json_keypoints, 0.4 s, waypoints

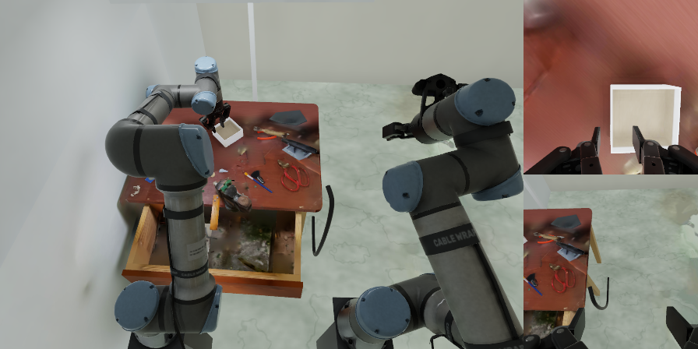R 374 -368 439, 50 0 -87, -2 -100 -2, 88. L 726 197 86, 3 1 -100, 67 -75 1, 40. Camera -171 -31 1068, 56 3 -83, 3 -100 -2
{"right": {"points": [314.3, -368.5, 542.8, 375.5, -314.3, 439.7, 372.8, -421.9, 437.8]}, "left": {"points": [722.6, 196.2, 206.4, 745.8, 174.3, 86.8, 705.5, 219.4, 86.1]}}

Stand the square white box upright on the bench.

{"left": {"points": [725.5, 201.5, 201.7, 747.4, 179.6, 82.0, 707.1, 224.1, 81.6]}}
